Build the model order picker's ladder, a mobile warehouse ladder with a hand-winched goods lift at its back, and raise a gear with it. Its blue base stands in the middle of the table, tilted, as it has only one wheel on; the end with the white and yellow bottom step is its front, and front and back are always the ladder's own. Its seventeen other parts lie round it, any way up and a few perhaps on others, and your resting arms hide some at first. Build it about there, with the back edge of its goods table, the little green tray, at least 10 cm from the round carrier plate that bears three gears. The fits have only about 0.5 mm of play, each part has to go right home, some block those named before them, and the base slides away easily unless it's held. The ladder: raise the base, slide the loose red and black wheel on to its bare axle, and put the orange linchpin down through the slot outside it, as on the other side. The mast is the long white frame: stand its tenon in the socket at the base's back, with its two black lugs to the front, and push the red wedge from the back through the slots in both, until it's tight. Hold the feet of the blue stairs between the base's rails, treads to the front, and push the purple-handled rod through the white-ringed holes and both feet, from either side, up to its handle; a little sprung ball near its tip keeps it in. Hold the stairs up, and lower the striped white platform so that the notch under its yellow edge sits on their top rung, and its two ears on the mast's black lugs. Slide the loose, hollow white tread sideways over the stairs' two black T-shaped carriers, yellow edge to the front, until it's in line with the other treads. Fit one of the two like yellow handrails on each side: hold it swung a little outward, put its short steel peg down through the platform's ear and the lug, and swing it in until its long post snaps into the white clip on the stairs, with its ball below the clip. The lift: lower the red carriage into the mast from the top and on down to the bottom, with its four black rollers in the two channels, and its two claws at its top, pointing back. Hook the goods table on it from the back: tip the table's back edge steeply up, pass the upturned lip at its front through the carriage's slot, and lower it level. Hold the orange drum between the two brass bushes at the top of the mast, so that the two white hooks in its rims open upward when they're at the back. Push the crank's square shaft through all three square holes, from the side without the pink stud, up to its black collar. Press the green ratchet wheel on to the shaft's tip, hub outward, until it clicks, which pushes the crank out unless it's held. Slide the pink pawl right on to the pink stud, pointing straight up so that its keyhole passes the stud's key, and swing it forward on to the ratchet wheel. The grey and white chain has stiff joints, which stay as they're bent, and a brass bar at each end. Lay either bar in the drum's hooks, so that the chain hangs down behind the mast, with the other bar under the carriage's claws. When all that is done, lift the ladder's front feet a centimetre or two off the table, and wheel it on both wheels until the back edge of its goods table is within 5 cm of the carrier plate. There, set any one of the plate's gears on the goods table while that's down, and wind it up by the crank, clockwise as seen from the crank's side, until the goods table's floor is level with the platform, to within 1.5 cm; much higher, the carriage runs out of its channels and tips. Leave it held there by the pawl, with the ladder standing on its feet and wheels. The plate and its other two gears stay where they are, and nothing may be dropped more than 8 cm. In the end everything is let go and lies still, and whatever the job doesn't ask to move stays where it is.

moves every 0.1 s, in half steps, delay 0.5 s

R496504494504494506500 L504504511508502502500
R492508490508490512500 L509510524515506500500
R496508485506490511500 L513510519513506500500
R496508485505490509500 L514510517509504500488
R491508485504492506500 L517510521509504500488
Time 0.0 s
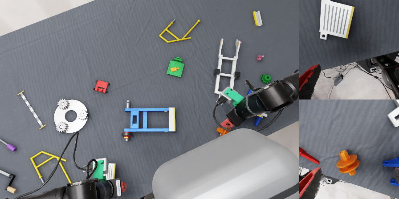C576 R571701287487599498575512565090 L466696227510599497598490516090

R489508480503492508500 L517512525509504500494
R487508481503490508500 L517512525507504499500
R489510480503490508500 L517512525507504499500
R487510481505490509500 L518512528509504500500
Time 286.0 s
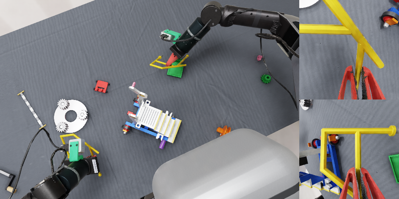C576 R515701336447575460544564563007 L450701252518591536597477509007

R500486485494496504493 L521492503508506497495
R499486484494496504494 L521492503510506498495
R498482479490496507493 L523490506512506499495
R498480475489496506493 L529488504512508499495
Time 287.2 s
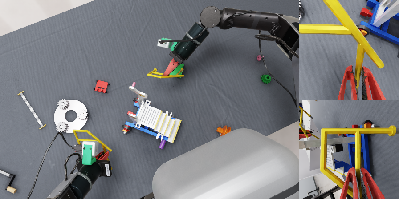C576 R512691322444558441531581550007 L461696255525581553597476492007

R502484481489496506493 L529490504512508499495
R502484481489498506494 L529492504512508499495
R498482479488498508493 L531490505512510497495
R500480476488496508493 L535488505512510497495
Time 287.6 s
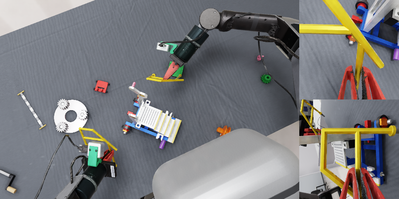C576 R511687317443550435526586543007 L466694256528576559596476485007

R500480476486496507494 L533488504514510498495
R498478475485496509493 L536488503514510498495
R500488485491498505493 L526494501510508498495
R500488485491498505494 L528492502510508498495
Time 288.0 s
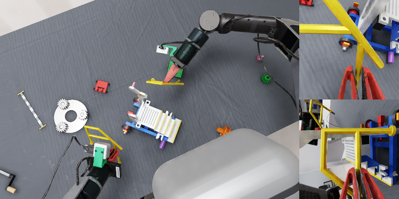C576 R511684312443541429521591536007 L471693258531571563595477479007

R499482482488498508493 L529490504514508498495
R499480478485498509493 L535488505516510499495
R500482476485498509494 L538490504514512498495
R499484478485498509493 L536490503512510497495
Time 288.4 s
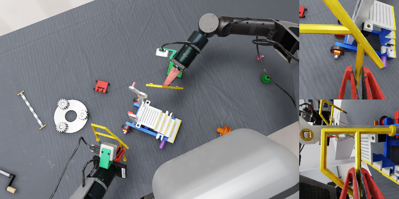C576 R510681309442533425517594529007 L476692259535566567594479472007

R499488482485498509494 L535490505514510498495
R499488484488498508493 L535490505514510498495
R498490481486498507494 L538492504515512496495
R497488483485500509493 L535492505517512497495
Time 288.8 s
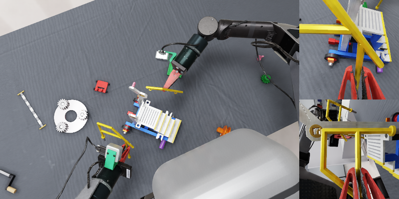C576 R510678304442523422511597520007 L481690260538559571592482466007

R499492484488500508493 L529494504513508500495
R501500489491500505494 L531496505512508499495
R500506491494500504493 L534494507514510498495
R499508493494500504494 L535494505516510499495
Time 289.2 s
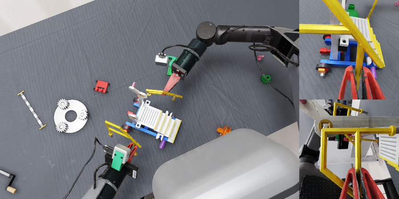C576 R509676301441512420506599510007 L487688262544551574589485458007

R499508497494500504494 L531496503514508498495
R501508498 L530496503512508497495
R500504500 L519498502507506499495
L516498503507506499495
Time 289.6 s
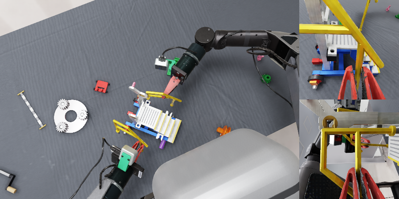C576 R509676298441504419503600504007 L492687263548544576587489452007

L518498504510506498495
L521500503512506499495
L521500503509506500495
L519500502507506499495
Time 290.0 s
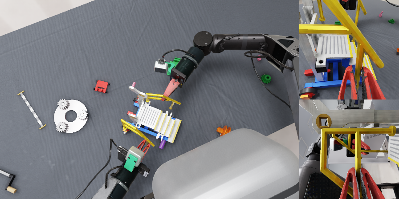C576 R509677297441501419501600501007 L497687264551538577585492447007

L516498503509506500495
L514498502507504499495
L513498501507504499495
L513498501507504499495
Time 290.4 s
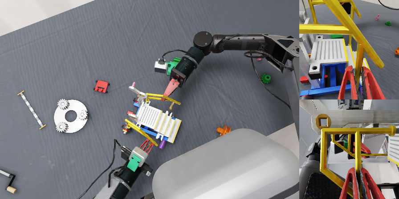C576 R509677297441501419501600501007 L499688264554534577583495444007

L508498502
L508500502
L508500502504504500495
L506502501
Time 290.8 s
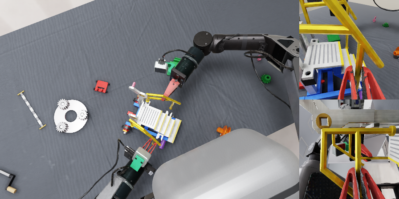C576 R509677297441501419501600501007 L502688265556530577581497442007

L504502500
L506500501
L506500501504502500495
L506500501
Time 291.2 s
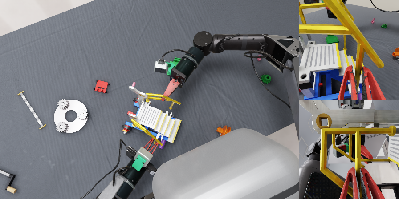C576 R509677298441501419501600501007 L503688265557529577581498441007

L504502500
L506500501503502499495
L506500501
L506500501503504499495
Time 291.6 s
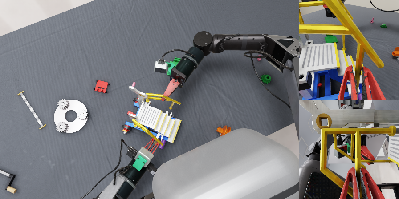C576 R509677298441501419501600501007 L504689265557528577580499440007

L506500501
L504500502504502500495
L504498500
L503498499
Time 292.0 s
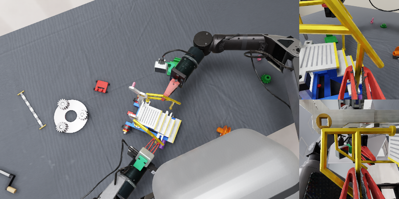C576 R509677298441501419501600501007 L504690266558527577580499440007

L503496499
L503496499
L503496499
hold
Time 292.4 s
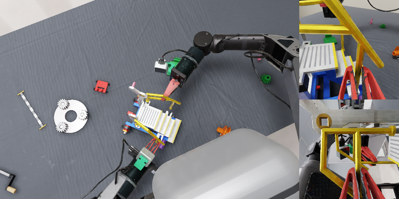C576 R509677298441501419501600501007 L505691266558526577579500439007

hold
hold
L502502501
hold
L500506500
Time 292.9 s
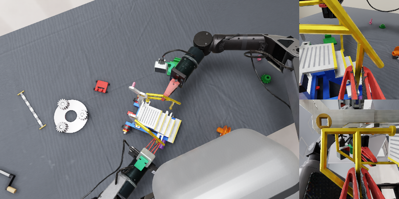C576 R509677298441501419501600501007 L505691266559526577579501439007

L500506500
L500504500
hold
hold
hold
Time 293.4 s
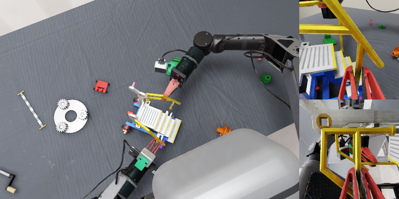C576 R509677298441501419501600501007 L505691266559525577579501439007

R500504500 L500504500
R500508500 L500506500
R500508500497500501494 L500508500
R500510496 L500508500498500499495
R500510496 L500506500
R499508497 L500506500
R498506499 L500504500
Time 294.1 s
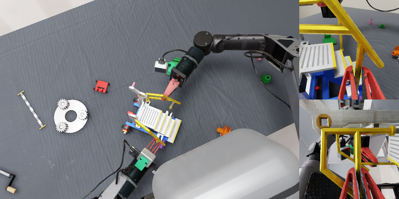C576 R509678298441501419501600501007 L505692266559526577579501439007

R499506497 L500504500
R500506496 L500504500
R500508496 L500506500
R499508497 L500506500
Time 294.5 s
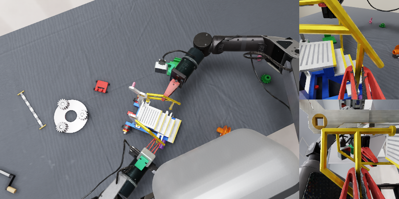C576 R509679298441500419500600500007 L505693266559526576579500439007

R499508497 L500508500
R499508497 L500508500
R499508497 L500508500
R498508499 L500510500
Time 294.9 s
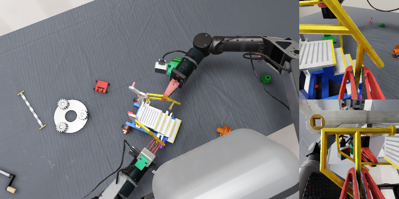C576 R509680298441500419500600500007 L505693266559526577579501439007

R498508499 L500512500
R499508497 L498512499
R499506497 L498510499
R499504497 L498510499
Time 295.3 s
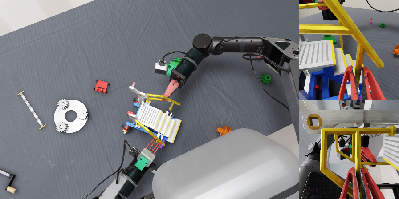C576 R509681298441500419500600500007 L505694266559525577579502439007

L498510499
L498508499
L498508499
L500498500
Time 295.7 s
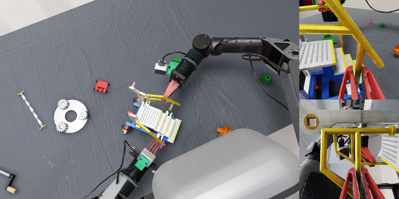C576 R509682298441500419500600500007 L505694266559525577579502438007

hold
hold
R500504500 L500500500
R500506500 L500504500
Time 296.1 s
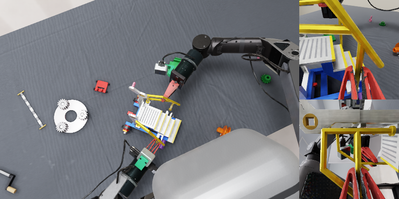C576 R509682298441500419500600500007 L505696266559526576579500439007

R500508500 L500508500
R500506500 L500508500
R500506500 L500508500
R500506500 L500506500
R500504500 L500506500
R500504500 L500506500
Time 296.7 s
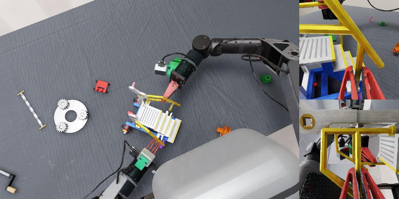C576 R509683298441500419501600500007 L505696265559526576579500439007

L500506500
R500504500 L500506500
R500504500 L500506500
R500506500 L500506500
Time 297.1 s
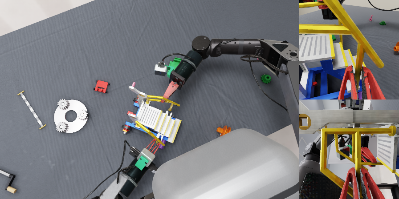C576 R509684298441500419501600500007 L505697265559526576579500439007

R500506500 L499506502
R500506500 L500506500
R500506500 L500506500498502499495
R500506500 L500506500
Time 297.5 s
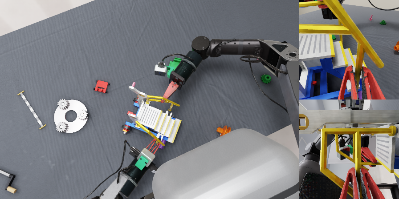C576 R509685298441500419501600500007 L505698265559526576579500439007

R498504499 L499506502
R498504499 L499506502
L499504502
L499504502
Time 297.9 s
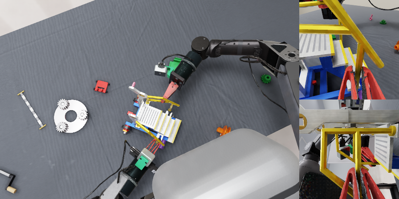C576 R509685298441500419500600500007 L505699265559526576579501439007

L500506500
L500506500
L497504501
hold
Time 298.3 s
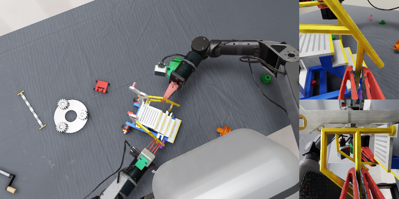C576 R509686298442500419500600499007 L505699265560526576579501438007

hold
hold
hold
R499502497502504501494 L501502503500494500495
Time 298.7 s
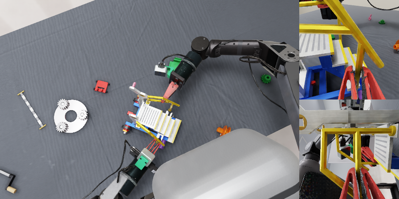C576 R509686298442499419500600499007 L505699266560526576578500438007

R500500496502508501494 L502500505498490499495
R502500495501510498494 L506500505498490499495
R504500495 L506500501498494499495
R503500497500506500494 L506500501498494499495
R504500495500508500494 L505500502500492500495
R504500495500508500494 L505500502500492500495
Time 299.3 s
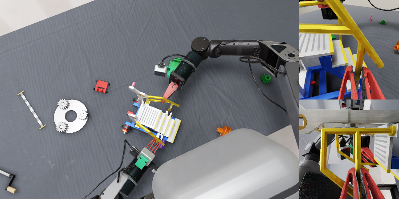C576 R508686297439500420500600500007 L505699266558526578580500440007

R503500497500506500494 L506500501500494500495
R503500497500506500494 L506500501500494500495
R503500497500508500494 L506500501500494500495
R503500497500506500494 L504500500498494499495
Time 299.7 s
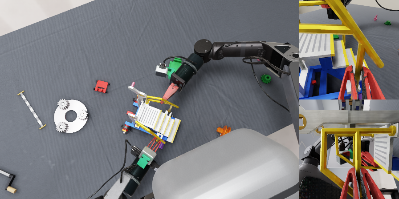C576 R508686297435500424500600500006 L506699267554526580583500444007

R503500497500506500494 L504500500498494499495
R503500497500508500494 L504500500500494500495
R503500497500508500494 L506500501500494500495
R503500497500506500494 L506500501500492500495
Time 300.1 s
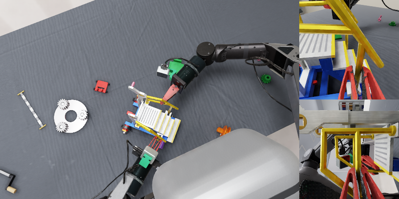C576 R508686296432500427500600500006 L506699268550526582585500448007

R503500497498508499494 L505500502500492500495
R503500497498508499494 L504500502500494500495
hold
hold
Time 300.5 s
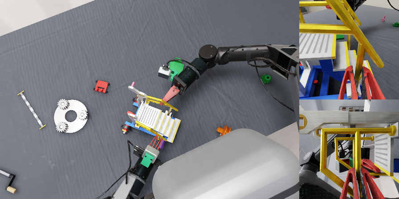C576 R508686295429500430500600500006 L507699269547526584587500451007

hold
hold
hold
hold
